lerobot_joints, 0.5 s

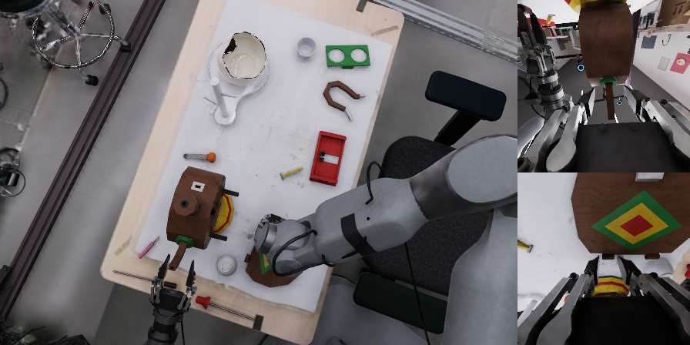R joints 48 33 -111 120 -49 27 -42, 384 -228 33, 23 7 -97, -30 95 0, 35. L joints 52 -66 2 -83 145 22 -44, 482 -61 155, 38 -88 28, 92 40 1, 52. Camera 399 -233 1037, 8 -11 -99, -78 -62 1
{"right_j1.pos": 47.8, "right_j2.pos": 32.9, "right_j3.pos": -110.7, "right_j4.pos": 119.9, "right_j5.pos": -48.6, "right_j6.pos": 27.0, "right_j7.pos": -41.8, "right_grip.pos": 35, "left_j1.pos": 52.1, "left_j2.pos": -66.5, "left_j3.pos": 1.9, "left_j4.pos": -82.6, "left_j5.pos": 145.0, "left_j6.pos": 21.8, "left_j7.pos": -43.6, "left_grip.pos": 52}

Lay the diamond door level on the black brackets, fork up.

{"right_j1.pos": 47.4, "right_j2.pos": 34.8, "right_j3.pos": -112.4, "right_j4.pos": 118.7, "right_j5.pos": -49.0, "right_j6.pos": 24.9, "right_j7.pos": -40.3, "right_grip.pos": 36, "left_j1.pos": 52.1, "left_j2.pos": -66.5, "left_j3.pos": 1.9, "left_j4.pos": -82.6, "left_j5.pos": 145.0, "left_j6.pos": 21.8, "left_j7.pos": -43.6, "left_grip.pos": 52}
